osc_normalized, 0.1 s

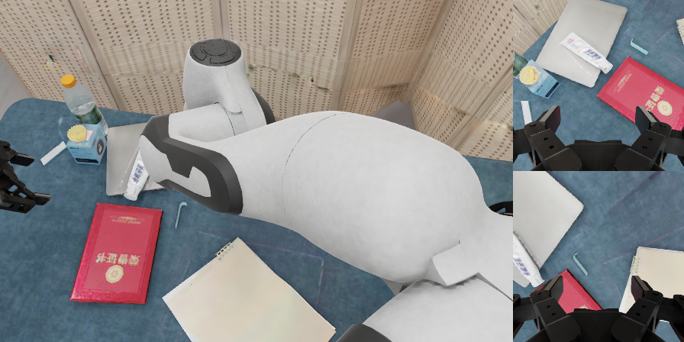R 452 106 197, -4 13 -99, -55 -83 -9, 80. L 381 419 232, 36 -30 -88, -76 -64 -10, 85. Camera 70 -45 903, 50 7 -87, 13 -99 0

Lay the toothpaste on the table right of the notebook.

[0.031, 0.083, -0.025, 0.007, -0.004, 0.061, -0.76, 0.001, -0.003, 0.000, 0.000, 0.000, 0.000, -1.00]
